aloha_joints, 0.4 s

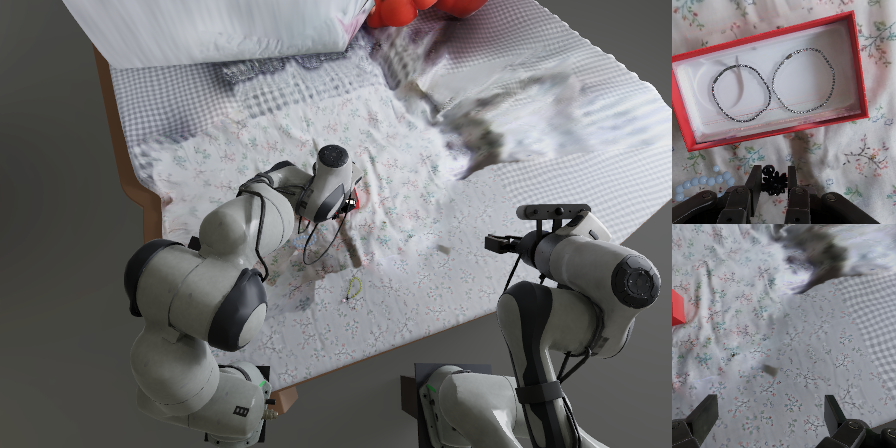R joints -5 -65 -5 -162 -1 125 -10, 346 -352 393, 47 0 -88, 4 -100 2, 88. L joints -11 19 -16 -123 6 140 -33, 509 47 105, 0 -2 -100, 4 -100 2, 25. Camera 75 49 1190, 35 -1 -94, 2 -100 2
[-0.193, 0.325, -0.280, -2.142, 0.098, 2.450, -0.583, 0.28, -0.087, -1.126, -0.093, -2.833, -0.019, 2.176, -0.182, 1.00]

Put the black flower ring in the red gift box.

[-0.196, 0.305, -0.277, -2.128, 0.089, 2.429, -0.595, 0.00, -0.087, -1.126, -0.093, -2.833, -0.019, 2.176, -0.182, 1.00]
